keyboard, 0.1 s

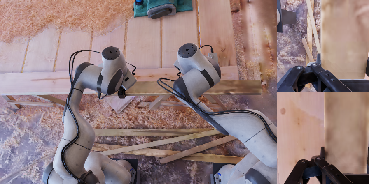R 131 1079 397, 20 98 -6, -4 -6 -100, 69. L -237 1084 412, -6 100 -6, 3 6 100, 69. Camera 1986, -14 93 34, 99 15 0

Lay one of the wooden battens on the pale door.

R> a11 f2 w10 x40 L> a11 f2 w10 x40
